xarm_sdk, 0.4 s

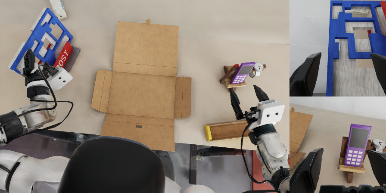R 316 -261 138, 91 37 -20, 39 -92 9, 60. L 302 343 133, 89 43 -14, -5 -21 -98, 65. Camera 83 -21 684, 29 6 -96, 19 -98 0
right.set_servo_cartesian([315.6, -261.2, 137.8, 155.0, -77.5, 47.6])
right.set_gripper_position(636)
left.set_servo_cartesian([302.1, 343.3, 133.4, -98.2, -9.7, -62.9])
left.set_gripper_position(687)

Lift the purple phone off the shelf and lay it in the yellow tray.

right.set_servo_cartesian([331.6, -273.7, 143.7, 170.4, -77.4, 29.1])
right.set_gripper_position(651)
left.set_servo_cartesian([302.1, 343.7, 133.6, -98.1, -9.6, -62.9])
